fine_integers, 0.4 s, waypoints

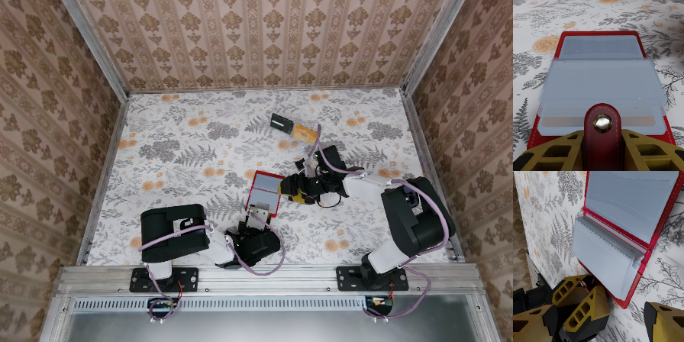R 245 -69 67, 3 80 -60, 3 -60 -80, 61. L 200 19 18, 89 -20 -42, -24 -97 -4, 21. Camera -166 -1 954, 49 3 -87, 0 -100 -3
24496,-6891,6701,-22145,-216,-489,6064,19979,1857,1814,25466,-3414,16360,2067

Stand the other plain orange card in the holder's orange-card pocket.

23920,-5177,5455,-21428,-977,-239,6024,19883,1670,1895,25340,-3171,16180,0
